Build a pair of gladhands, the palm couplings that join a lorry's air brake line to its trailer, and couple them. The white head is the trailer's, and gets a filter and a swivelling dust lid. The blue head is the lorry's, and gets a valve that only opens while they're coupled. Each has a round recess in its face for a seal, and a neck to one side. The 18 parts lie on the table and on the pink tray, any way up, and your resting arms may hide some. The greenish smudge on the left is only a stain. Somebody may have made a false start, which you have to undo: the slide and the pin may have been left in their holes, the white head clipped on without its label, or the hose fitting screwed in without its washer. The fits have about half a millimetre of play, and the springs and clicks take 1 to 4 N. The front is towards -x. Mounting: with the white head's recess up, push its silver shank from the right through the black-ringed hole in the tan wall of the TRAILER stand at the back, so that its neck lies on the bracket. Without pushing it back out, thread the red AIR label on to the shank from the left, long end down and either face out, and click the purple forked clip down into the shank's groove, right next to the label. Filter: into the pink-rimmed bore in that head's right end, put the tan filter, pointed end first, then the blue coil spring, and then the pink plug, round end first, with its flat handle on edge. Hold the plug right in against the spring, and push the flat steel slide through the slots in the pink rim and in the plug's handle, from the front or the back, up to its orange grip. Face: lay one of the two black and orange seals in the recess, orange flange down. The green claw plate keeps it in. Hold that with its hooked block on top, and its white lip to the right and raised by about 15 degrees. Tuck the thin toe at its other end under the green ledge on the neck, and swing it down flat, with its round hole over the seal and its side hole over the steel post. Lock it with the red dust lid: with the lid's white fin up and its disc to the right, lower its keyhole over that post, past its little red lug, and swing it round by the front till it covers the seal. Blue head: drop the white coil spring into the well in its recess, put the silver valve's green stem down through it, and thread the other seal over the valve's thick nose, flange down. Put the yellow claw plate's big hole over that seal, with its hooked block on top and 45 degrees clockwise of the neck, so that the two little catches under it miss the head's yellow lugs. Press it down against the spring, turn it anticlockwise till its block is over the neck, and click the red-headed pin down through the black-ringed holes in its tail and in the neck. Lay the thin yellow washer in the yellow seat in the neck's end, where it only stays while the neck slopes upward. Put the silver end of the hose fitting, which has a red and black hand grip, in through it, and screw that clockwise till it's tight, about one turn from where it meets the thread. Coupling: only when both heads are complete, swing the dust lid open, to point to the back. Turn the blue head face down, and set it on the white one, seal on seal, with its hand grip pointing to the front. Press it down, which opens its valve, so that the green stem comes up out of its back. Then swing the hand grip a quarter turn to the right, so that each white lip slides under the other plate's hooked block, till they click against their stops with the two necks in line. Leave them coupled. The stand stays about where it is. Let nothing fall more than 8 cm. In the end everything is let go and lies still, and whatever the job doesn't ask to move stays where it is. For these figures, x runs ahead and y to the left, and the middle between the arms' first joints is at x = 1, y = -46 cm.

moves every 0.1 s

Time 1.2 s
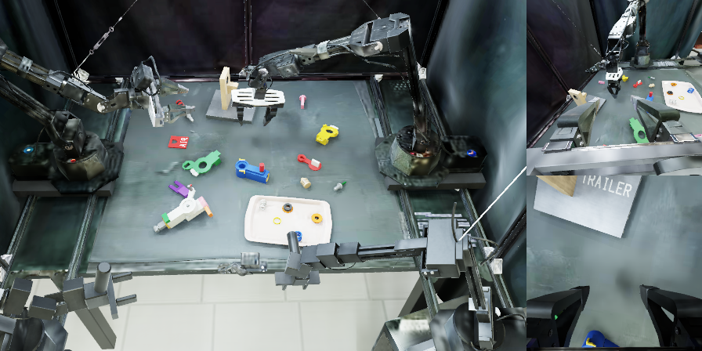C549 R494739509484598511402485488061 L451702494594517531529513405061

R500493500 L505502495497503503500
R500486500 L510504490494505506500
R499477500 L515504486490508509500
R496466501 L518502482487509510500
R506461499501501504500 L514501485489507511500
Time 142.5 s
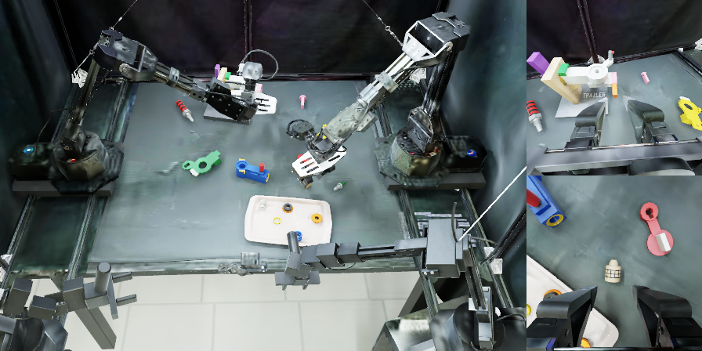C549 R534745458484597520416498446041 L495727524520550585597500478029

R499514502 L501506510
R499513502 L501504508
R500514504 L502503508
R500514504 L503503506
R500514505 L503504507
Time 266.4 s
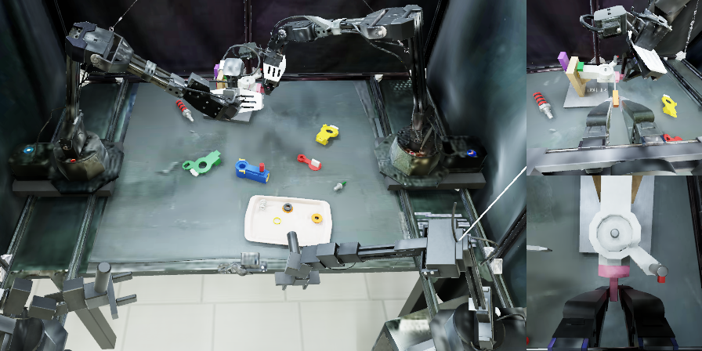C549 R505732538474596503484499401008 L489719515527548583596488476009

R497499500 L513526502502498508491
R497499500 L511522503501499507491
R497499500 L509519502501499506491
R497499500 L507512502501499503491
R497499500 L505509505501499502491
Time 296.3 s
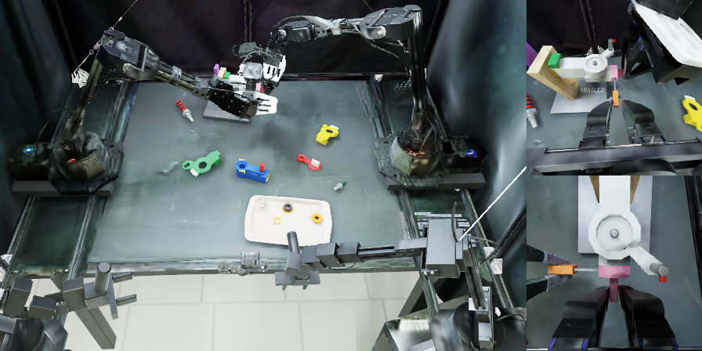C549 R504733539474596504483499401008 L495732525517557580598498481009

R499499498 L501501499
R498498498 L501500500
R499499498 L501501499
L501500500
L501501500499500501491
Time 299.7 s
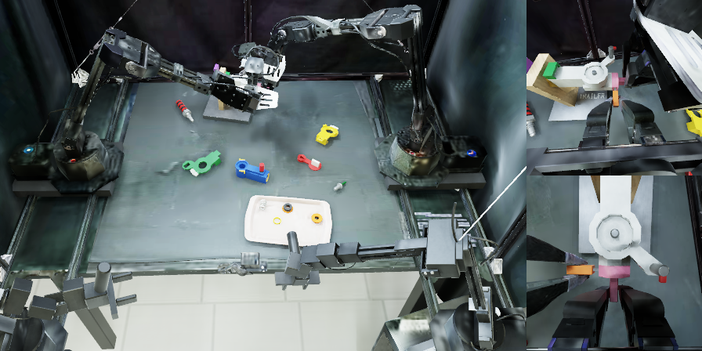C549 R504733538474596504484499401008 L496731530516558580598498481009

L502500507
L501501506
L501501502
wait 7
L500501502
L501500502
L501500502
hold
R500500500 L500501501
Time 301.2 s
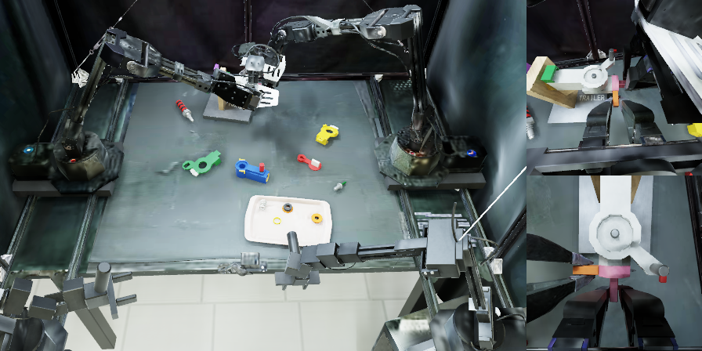C549 R504733538473596504484499401008 L496731531516559579598498482009

R501500500500500500521 L500501501500500501514
R500500500500500500521 L500500501500500500514
R501500501500500500515 L500500501500500500511
R506500507 L503498495
R507500507 L503498495
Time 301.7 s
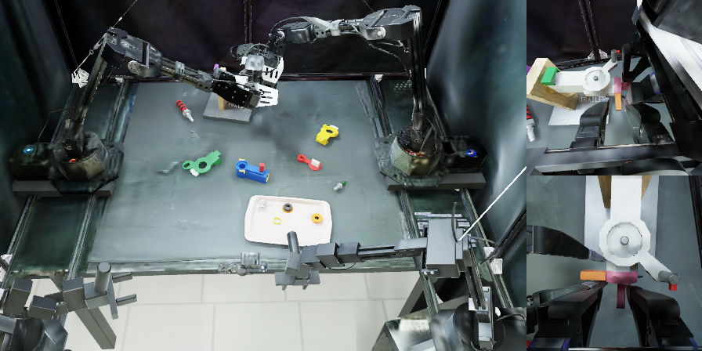C549 R502732537472596503485499401027 L496732533515559579598499482022

R507500507 L503498495
R507500507 L503498495
R507500507 L503498495
R507500507 L503498495
R507500506 L503498495
R506500506 L502498495
R505500506 L502498496
R505500506 L502498496
R505500506 L502498496
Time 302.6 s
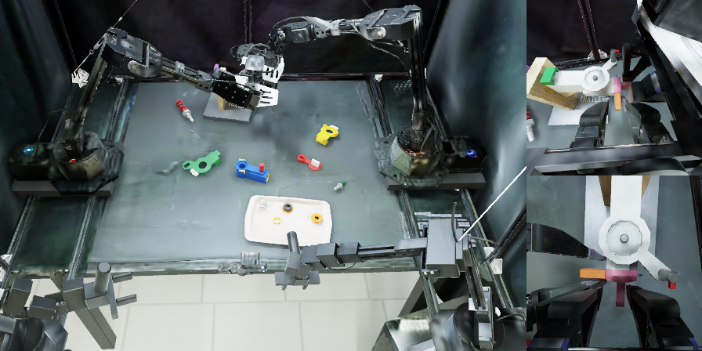C549 R503732537473596503485499401027 L496732533515559579598499482022

R504500505 L502498496
R503501503 L502498496
R502501502 L502498496
L502498496
L502498496
L502498497
L502498497
L501498498
L502498497
L501498498
L501498498
L501498498
L501498498
L501498498
L501498498
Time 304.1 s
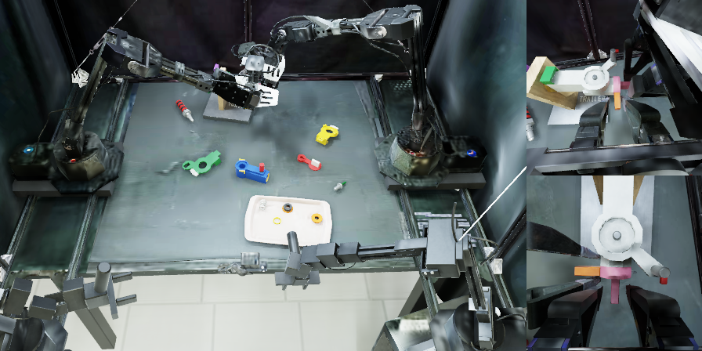C549 R504732538473596504484499401027 L496732533515559579598499482022

L501498498
hold
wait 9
R506501498
R512501497
R516498498
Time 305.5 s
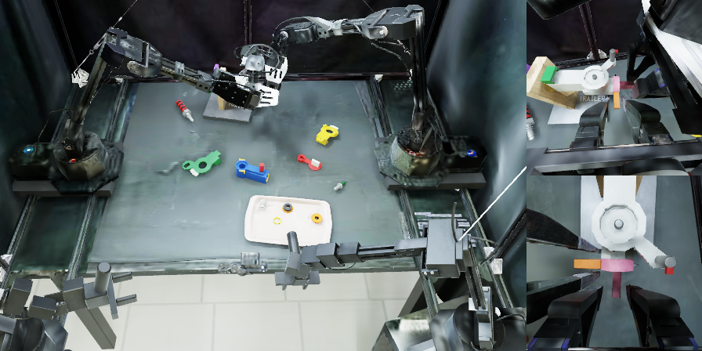C549 R507733537474596503484499401027 L496732532516559579598498482022

R516497498
R517497498
R517497498
R520491495500499501500
R523485493500497501500
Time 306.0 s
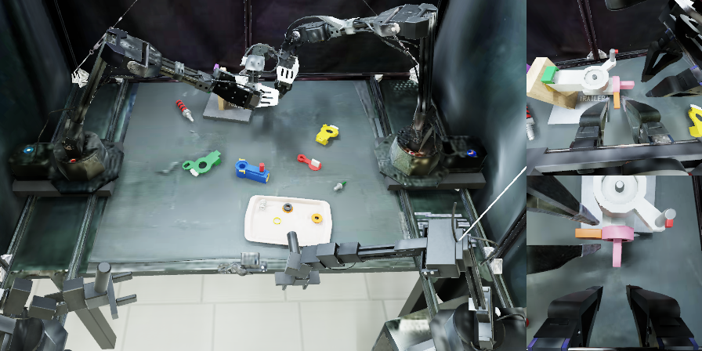C549 R514733536473596503484499401027 L496732532516559579598498482022

R526470484501492501516
R527459476500489500516
R525454466500485500509
R525456461500483500500
R523461454500480499500
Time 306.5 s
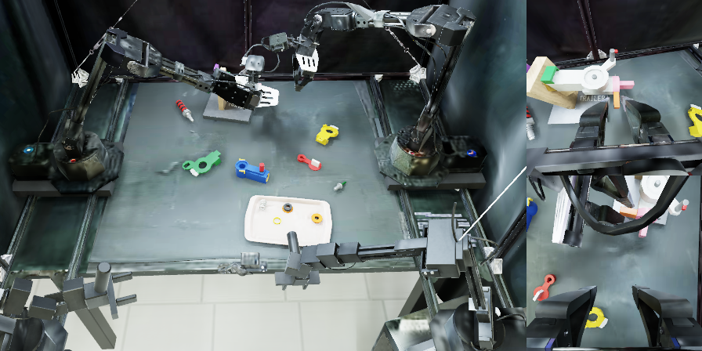C549 R527714524472596499504500400042 L496732532516559579598498482022

R521465450500479499500
R517475451499480499500
R513483455499482499500
R509490461499485499500
R507496460499484498500
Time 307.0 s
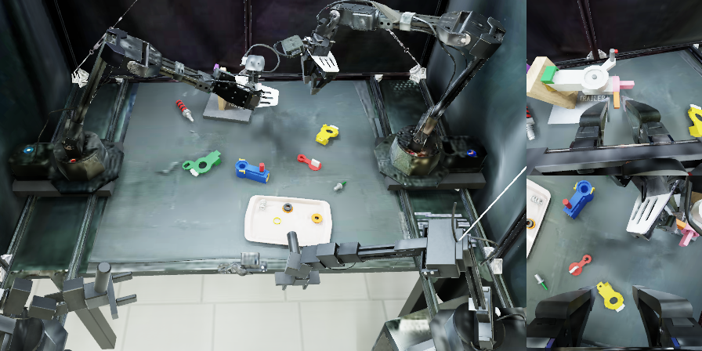C549 R533703505473596493530501405042 L496732532516559579598498482022

R504500457499483498500
R503503459499485498500
R501508459499485499500
R498512459499485499500
R497515458499484498500
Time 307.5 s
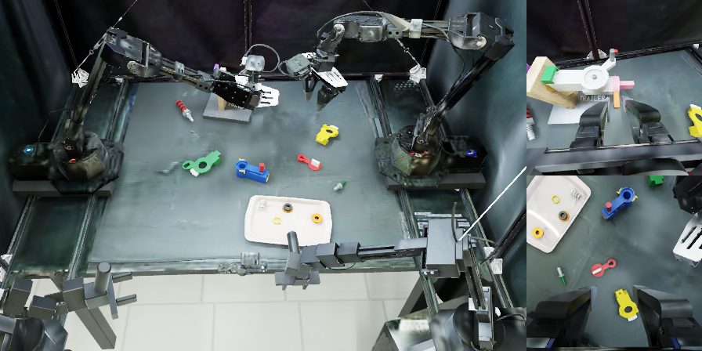C549 R534704488476596487551501414042 L496732532516559579598498482022

R495519459500485498500
R494522460500486498500
R493525460500486498500
R495519474500491498500
R494521475500492498500
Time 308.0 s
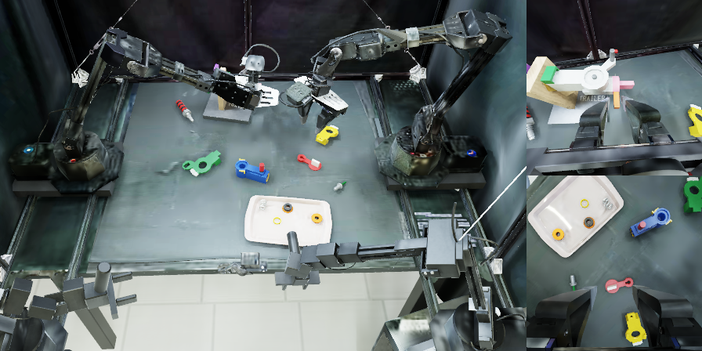C549 R531710473478596483566502425042 L496732532516559579598498482022

R493526473500492497500
R491531466500489497500
R495523476500492497500
R494524477500493497500
R492527474500492498500
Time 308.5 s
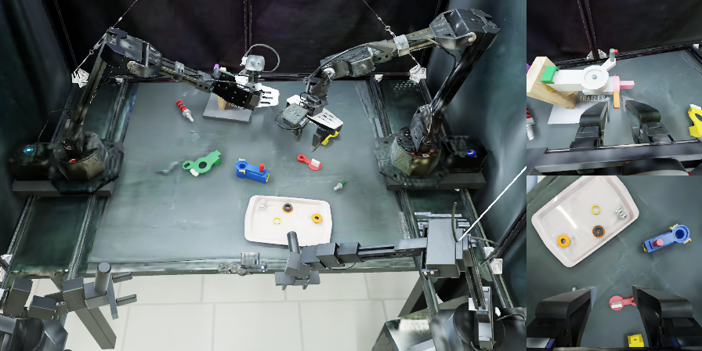C549 R528718464480596481574502433042 L496732532516559579598498482022

R490533467500490498500
R494524476500492498500
R494526478500493497500
R492529476500492498500
R490533470500491498500
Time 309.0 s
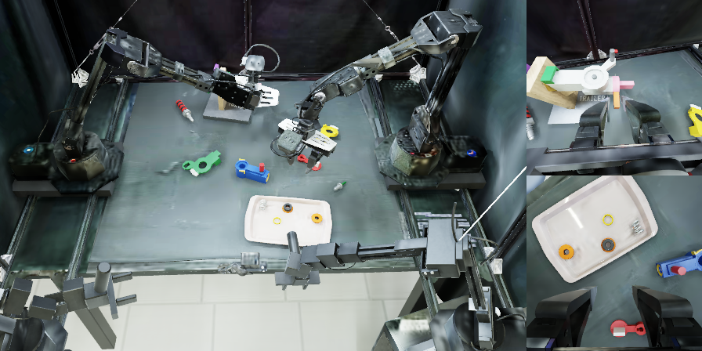C549 R524729453484597479581501442042 L496732532516559579598498482022

R492523477500493499500
R491522481500494499500
R489522482500495499500
R488522482500495499500
R491519482500495500500
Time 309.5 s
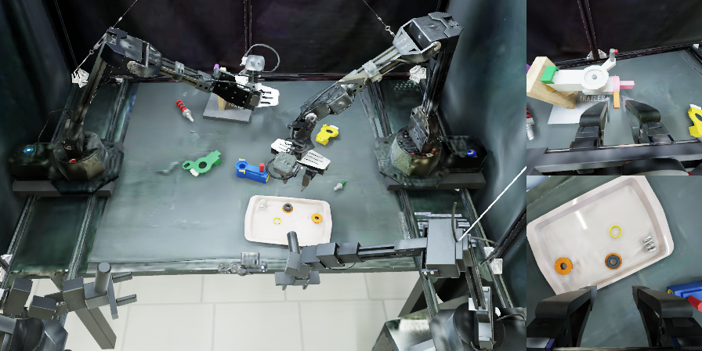C549 R521738446486597478585500448042 L496732532516559579598498482022

R492516485500496500500
R494513488500497500500
R495511491
R497511493
R497511493
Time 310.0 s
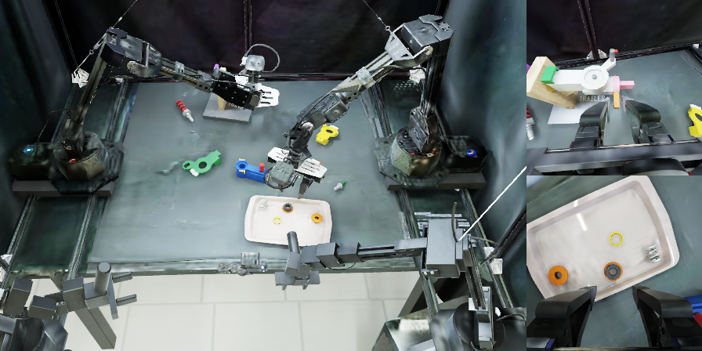C549 R519742444486597478586501450042 L496732532516559579598498482022

R497511493
R498512494
R498512494
R499509494
R500506495
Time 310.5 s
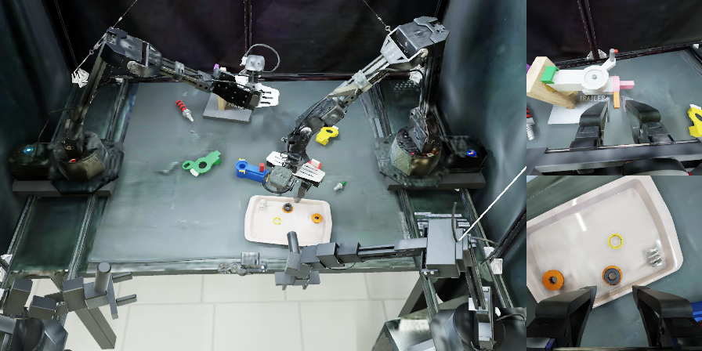C549 R518745443486597478586501450042 L496732532516559579598498482022

R500505496
R500505496
R501505496
R501504496
R501504496
R501504496
R501504496
R501504496
R501504496
R501504496
R501504496
R500503497
R499502497
hold
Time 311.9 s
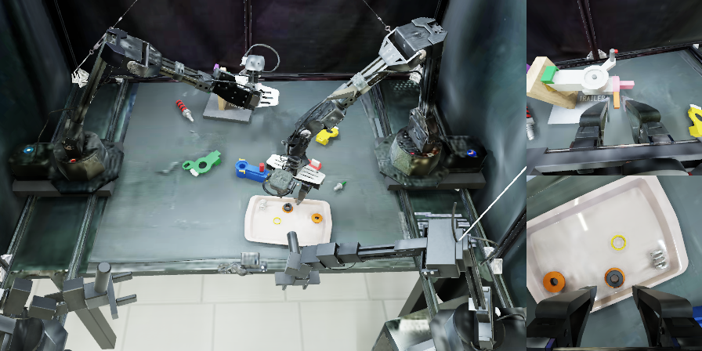C549 R518746442487597478587500451042 L496732532516559579598498482022

hold
hold
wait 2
R499504499
R499509498
R498510498
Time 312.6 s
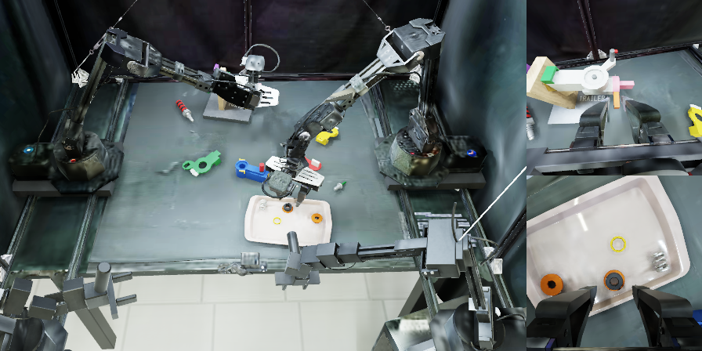C549 R518748441487597478587500451042 L496732532516559579598498482022

R499510498
R499509498
R499509498
R499508498
R499509499
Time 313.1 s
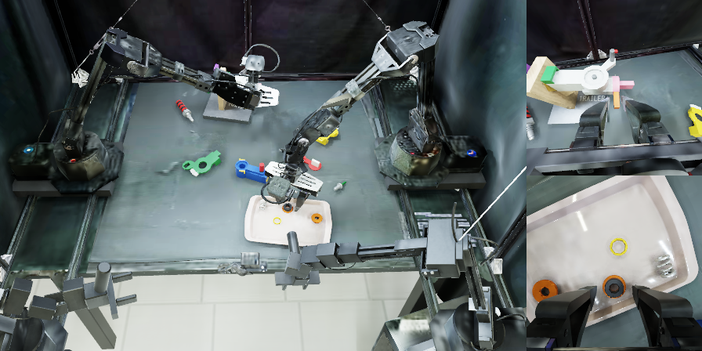C549 R517751441487597478587500451042 L496732532516559579598498482022

R499506499
R500503499
hold
hold
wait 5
R500500501500500500460
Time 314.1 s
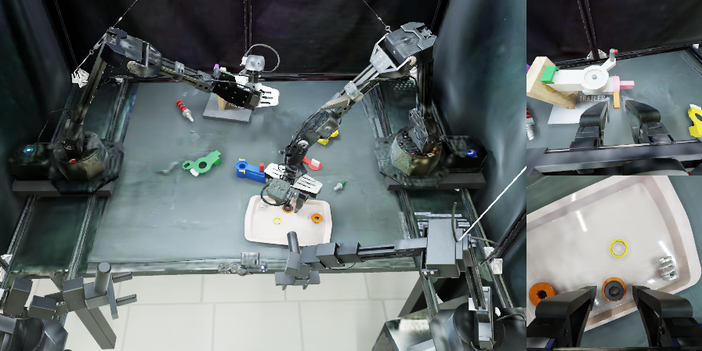C549 R517753440487597478587500451035 L496732532516559579598498482022

R501500501500500499460
R500500501500500500472
R501501501500500500478
R501501501500500499478
R501501501500500499478
hold
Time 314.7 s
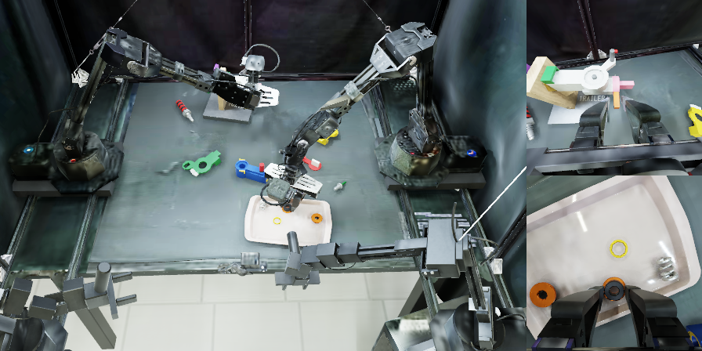C549 R517753440487597478587500451023 L496732532516559579598498482022

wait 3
L499497496
L499494492
R501501501 L498491488
L497492485
R500492501 L496493484
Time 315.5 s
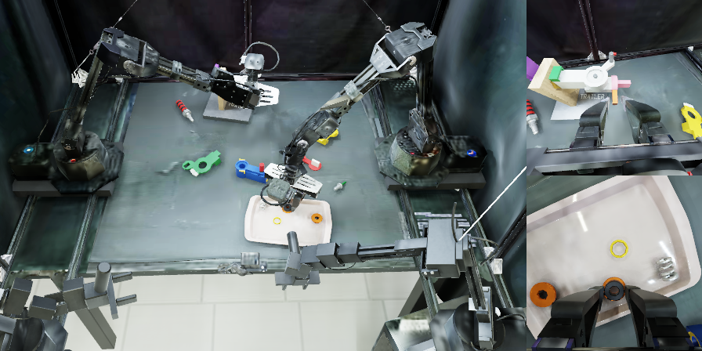C549 R517753440488597478587500451023 L496728529516558579598497482022

R500484502 L494494485
R497470507500503501490 L491497487499501497500
R492458511500505502490 L488499488498502493500
R490453515499506503490 L487501491497502491500
R492464512499504503490 L490502493498503494500
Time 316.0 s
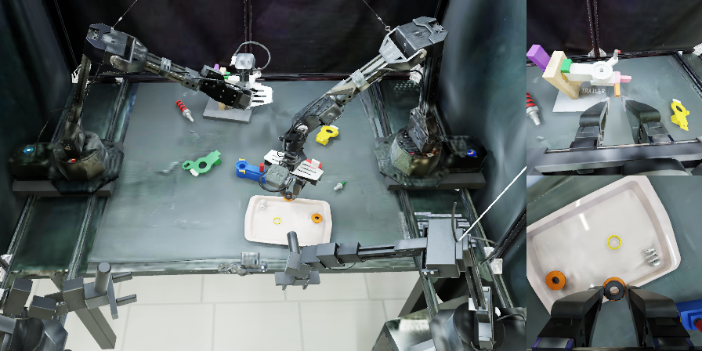C549 R518743443489597478585498448023 L493726525522559578598488482022

R491465515500506503490 L490505497498503494500
R491464519500507502490 L489508500498503493500
R489458523500509503490 L488509502497503491500
R491467518500507503490 L490508503498502494500
R491468519500507503490 L489510504498502494500
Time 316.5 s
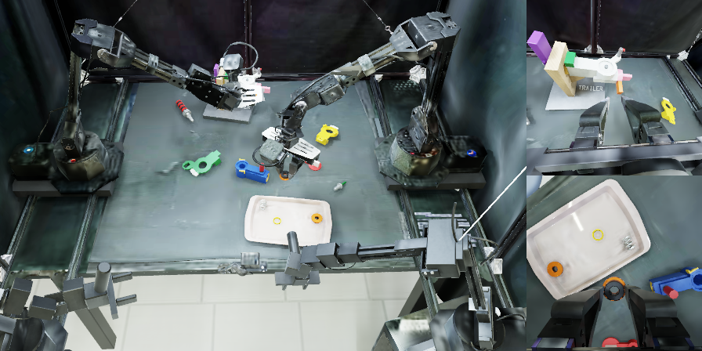C549 R515730451487597480580499440023 L490726524534558574594472479022

R490466522500508503490 L488510504498502493500
R488461527500510503490 L486511504497502492500
R490469521500508503490 L488510504498502495500
R490469522500508503490 L492509503
R490467524500509502490 L494508502
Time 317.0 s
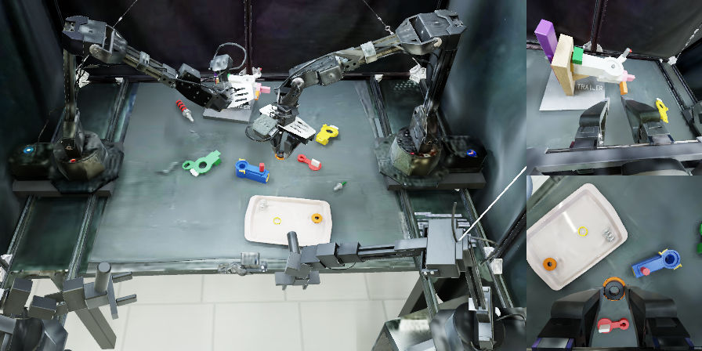C549 R512721459484597482573499432023 L488727525542556572590462478022

R489463530500511503490 L495507501
R491470523500509503490 L495507501
R491472524500509503490 L495507501
R490470527500510503490 L495507501
R488466533500512503490 L495508501
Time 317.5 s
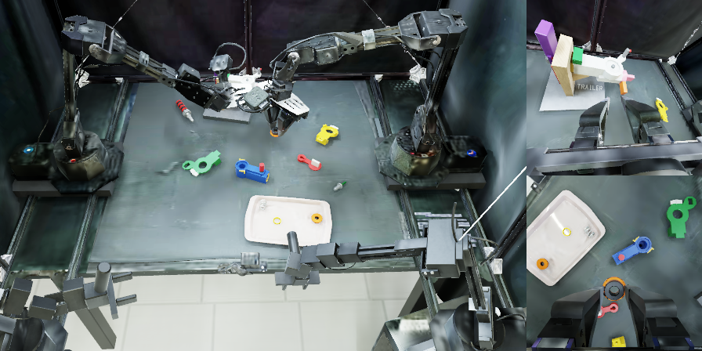C549 R509709472482597484562499422023 L487727525542556572589462477022

R490473526500510503490 L495508501
R491476526500510502490 L495508501
R489477530500511502490 L497506502
R488477537501513501490 L498505502
R490482530501510501490 L498505501
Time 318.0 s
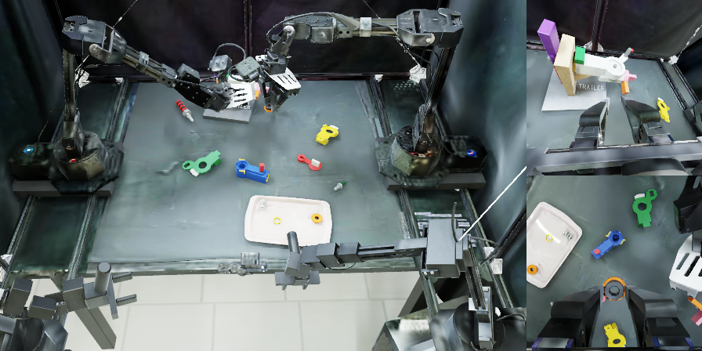C549 R505700485478597488549500413023 L487728525542556572590462477022

R490485529500510502490 L498505500
R488487532500512502490 L499504500
R487486539500515502490 L499504500
R490489531501511501490 L499504500
R490492532501511501490 L499504500
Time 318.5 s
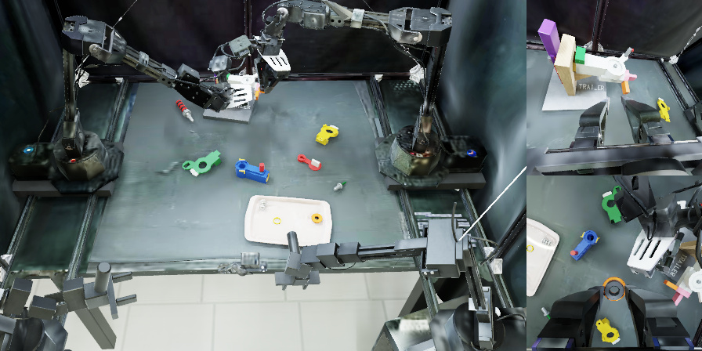C549 R501696498476597491534500406023 L487728525542556572590462477022

R488495534501512501490 L499504500
R487496541501515502490 L499504500
R491496533501512502490 L499504500
R491499532500511502490
R488503534500512502490
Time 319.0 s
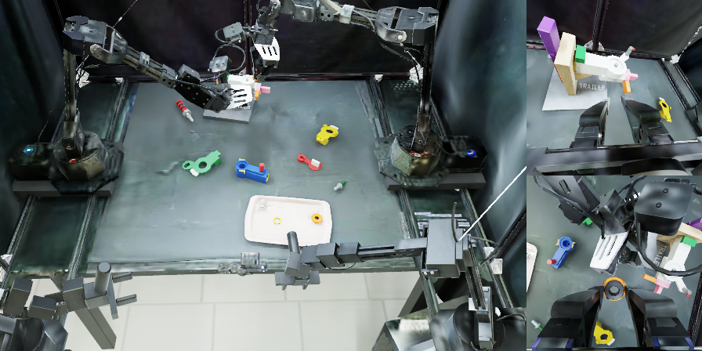C549 R497698512475597495517500401023 L486729525541556572590463477022

R487505540501514502490
R491502531501511502490
R490504530501511502490
R489508531501512502490
R488512537502513502490
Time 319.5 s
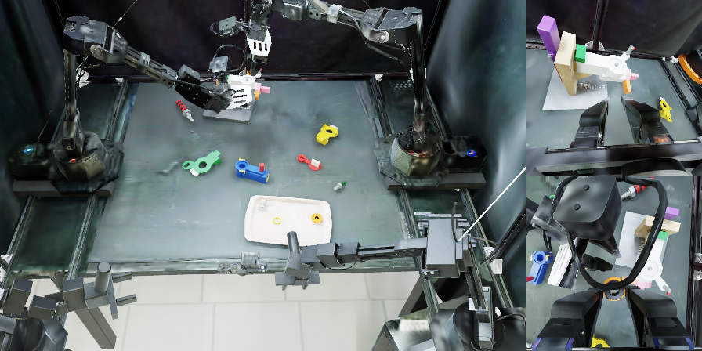C549 R493703526475597499500499400023 L486729525541556572590463477022

R491507530502510502490
R492510526502509502490
R493512523501508503490
R493513522501508502490
R494510520501507502490
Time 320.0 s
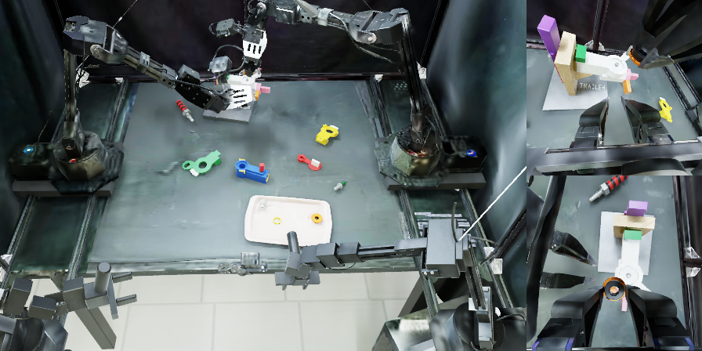C549 R491711535476597502489500401023 L486729525541556572590463477022

R494506517502506502490
R495501512502504503490
R496500509502503503490
R498500508502502503490
R499502507501502502490
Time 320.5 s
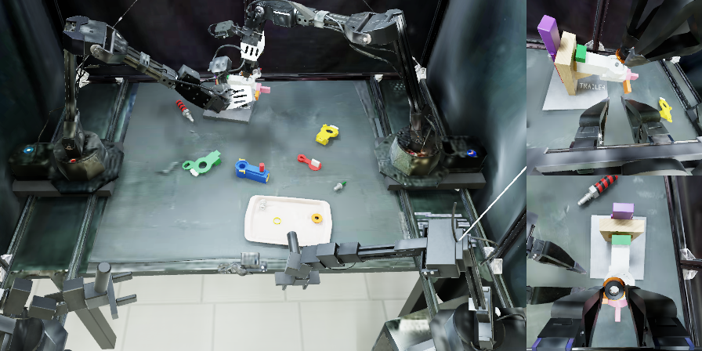C549 R489716539474597505484500401023 L486729525541556572590463477022

R500503506
R500504504
R501504504501502501490
R501503503
R501500503
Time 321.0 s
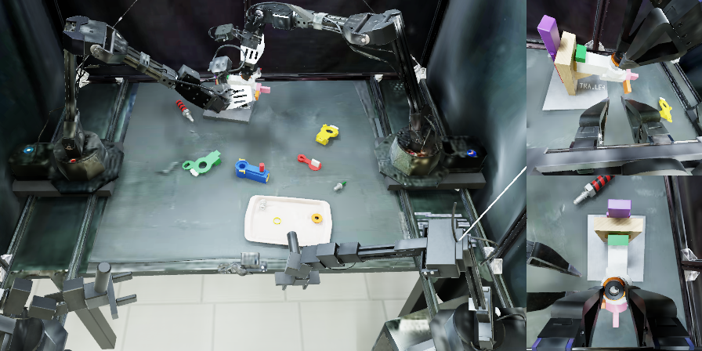C549 R488719540474597505483500401023 L486729525541556572590463477022

R501497503
R501496502
R501496502
R501496502
R502496502
R501496502
R501495502
R501495502
R501495502
R501495502
R501494502
R500494501
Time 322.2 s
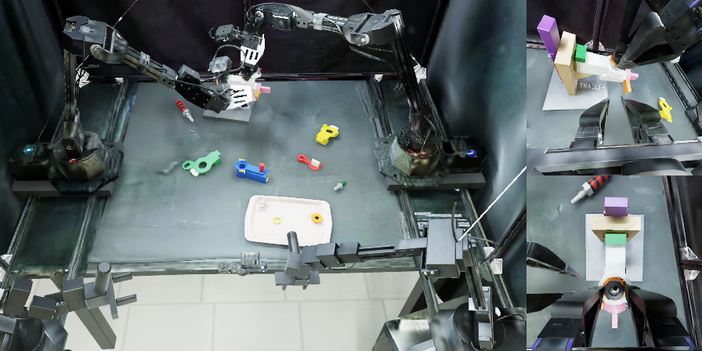C549 R489719541475597505482501402023 L486729525541556572590463477022

R500495500
R500495500
R500494500
R500495500
R500495500
R500495500
R500497500
hold
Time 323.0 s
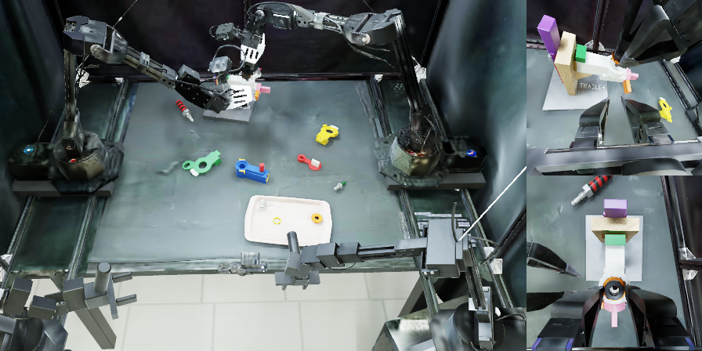C549 R489718541474596506482501402023 L486729525541556572590463477022

hold
hold
R501502500
R502506500499500499490
R501505500
R501507500
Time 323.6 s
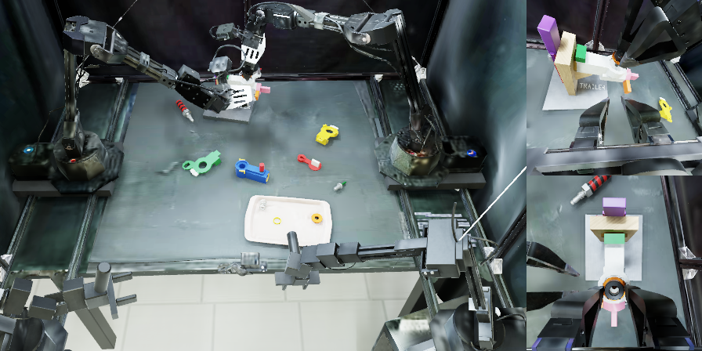C549 R489719541474596506482501402023 L486729525541556572590463477022

R501510499499500498490
R501509499
R501508500
R500507499
R500508500
R500508500
R500507500
R500508500
R500507499
R500507500
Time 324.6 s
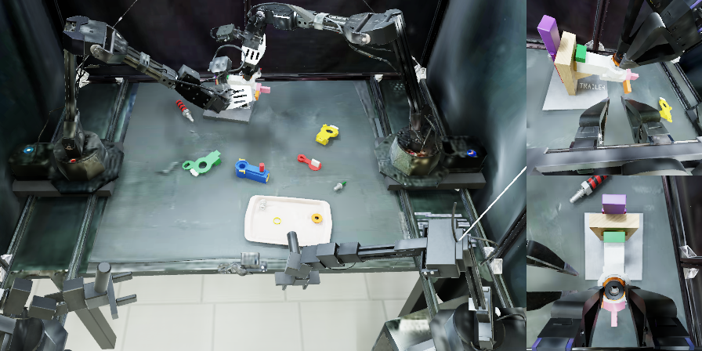C549 R490719541475597505482501402023 L486729525541556572590463477022

R500506500
R500506499
R500506500
R500506500
R500506500
R500506500
R500506500
R500504499
R500503500
